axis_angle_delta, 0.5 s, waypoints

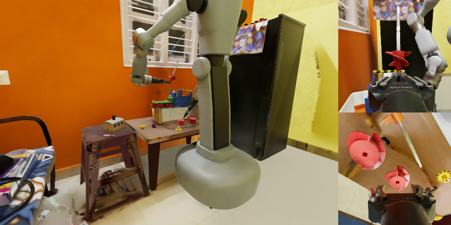R 249 36 72, 35 38 -86, -72 69 1, 69. L 363 123 366, -8 -99 -12, -100 8 1, 10. Camera -814 885 450, 81 -53 -25, -54 -84 1

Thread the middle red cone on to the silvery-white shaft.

right position: 1.4 1.5 -3.4; rotation: 0.04 -0.90 -0.42 0.2; gripper: 7.0
left position: 0.0 0.0 0.0; gripper: 0.0
